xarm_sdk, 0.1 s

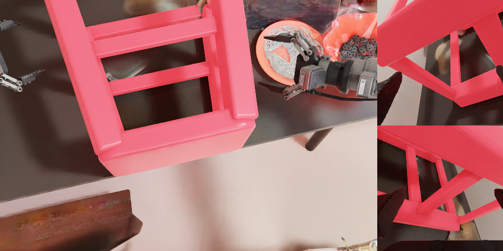R 606 -124 850, 38 87 -30, 71 -7 70, 99. L 639 350 879, 56 -73 -39, -75 -24 -61, 100. Camera 144 44 1755, 33 -1 -94, -3 -100 0
right.set_servo_cartesian([605.6, -124.4, 850.4, 113.1, -40.5, 140.9])
right.set_gripper_position(842)
left.set_servo_cartesian([638.5, 349.8, 879.0, -122.6, -43.3, -119.1])
left.set_gripper_position(847)

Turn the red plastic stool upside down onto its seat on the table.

right.set_servo_cartesian([626.1, -126.7, 834.7, 122.6, -47.1, 134.9])
right.set_gripper_position(849)
left.set_servo_cartesian([635.7, 350.6, 863.5, -132.0, -48.2, -111.3])
left.set_gripper_position(850)
